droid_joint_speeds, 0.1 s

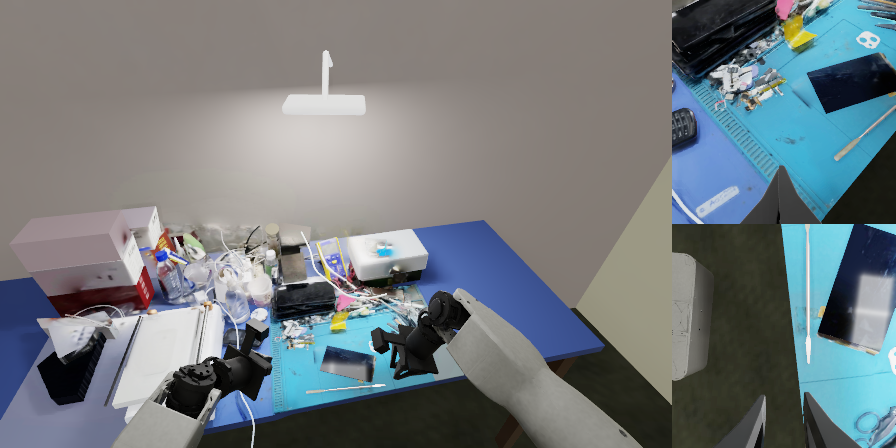R joints -26 -26 37 88 31 -26 83, 561 -63 113, -4 41 -91, 100 10 0, 23. L joints -4 30 -10 -105 14 43 22, 568 222 130, 65 -40 -65, -53 -85 0, 0. Torso joints -240. Base. Camera 155 60 807, 81 2 -59, 2 -100 -1

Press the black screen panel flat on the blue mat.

[0.00, 0.00, 0.00, 0.00, 0.00, 0.00, 0.00, 0.73, 0.00, 0.00, 0.00, 0.00, 0.00, 0.00, 0.00, 1.00, 0.000, 0.000, 0.000, 0.00]
